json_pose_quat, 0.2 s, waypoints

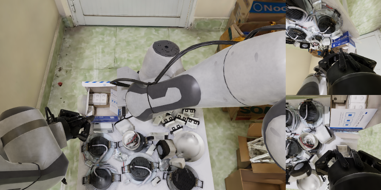R 511 22 27, -3 22 -97, 100 7 -1, 40. L 430 172 112, 57 -52 -64, 67 74 0, 0. Camera 111 -4 848, 49 1 -87, 2 -100 0
{"right": {"position": [0.511, 0.022, 0.027], "rotation": [0.086, -0.679, -0.726, -0.072], "gripper": 0.040}, "left": {"position": [0.430, 0.172, 0.112], "rotation": [0.397, 0.323, 0.845, -0.153], "gripper": 0.000}}

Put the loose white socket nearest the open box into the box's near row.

{"right": {"position": [0.498, 0.013, 0.031], "rotation": [0.092, -0.677, -0.725, -0.084], "gripper": 0.001}, "left": {"rotation": [0.397, 0.324, 0.845, -0.153]}}
